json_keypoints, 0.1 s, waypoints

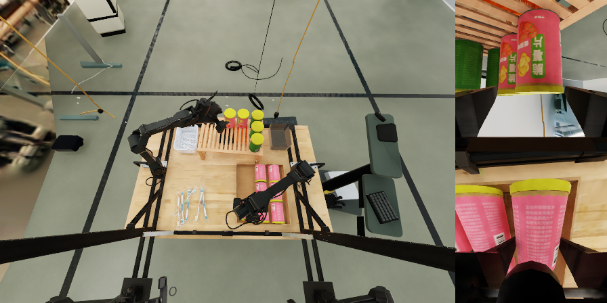R -217 -116 69, -3 5 -100, 7 100 5, 68. L 252 29 283, 43 -73 -54, 86 51 0, 79. Camera -287 -8 1014, 40 2 -91, 1 -100 -1
{"right": {"points": [-213.4, -121.9, 188.7, -220.3, -159.6, 66.8, -214.0, -72.3, 70.9]}, "left": {"points": [201.1, 116.0, 347.6, 294.9, 53.7, 283.2, 209.9, 3.6, 283.5]}}

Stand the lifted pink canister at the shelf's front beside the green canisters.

{"right": {"points": [-194.4, -138.3, 197.8, -213.4, -157.5, 74.7, -197.2, -82.4, 84.9]}, "left": {"points": [184.7, 111.1, 358.7, 279.5, 49.1, 295.0, 193.4, -1.5, 294.4]}}
